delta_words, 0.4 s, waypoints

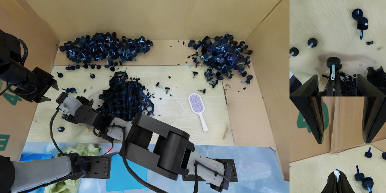R -330 507 160, -89 9 45, 46 -1 89, 5. L -354 458 178, -2 100 1, 47 0 88, 44. Camera 607, -1 94 34, 100 1 0

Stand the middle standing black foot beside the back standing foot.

R close 5 L right 8 down 52 near 12 tipaway 0 open 1
